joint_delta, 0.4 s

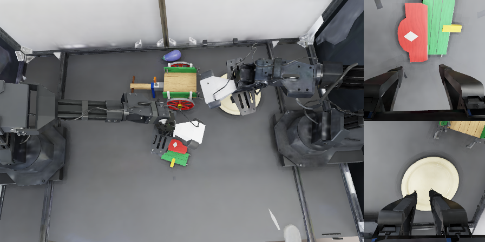R joints -16 -16 32 -12 65 -24, 119 -193 181, 22 11 -97, 95 19 24, 17. L joints 4 27 1 -9 66 27, 12 25 50, -14 5 -99, -94 30 15, 51. Camera -162 -30 810, 31 -1 -95, -6 -100 -1

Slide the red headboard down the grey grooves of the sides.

R500500500500500500501 L498512507500480502501
